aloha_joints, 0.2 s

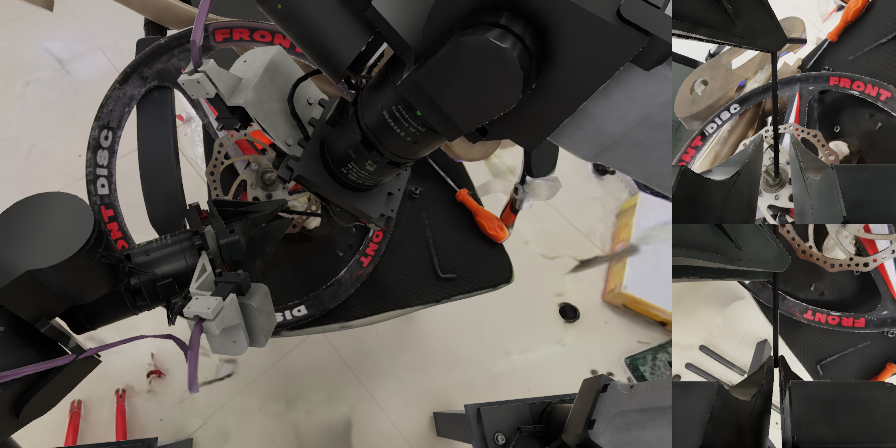R joints 49 97 102 -71 -7 -14, 224 -33 708, 17 37 -91, 90 -43 -1, 4. L joints -41 65 26 30 29 56, 241 27 676, 33 -93 -14, -63 -11 -77, 19. Camera 57 3 1044, 42 -8 -90, -9 -99 5
[-0.707, 1.141, 0.453, 0.529, 0.513, 0.975, 0.22, 0.861, 1.693, 1.777, -1.245, -0.116, -0.244, 0.04]

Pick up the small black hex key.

[-0.707, 1.168, 0.455, 0.550, 0.504, 0.976, 0.23, 0.861, 1.693, 1.777, -1.245, -0.116, -0.244, 0.00]
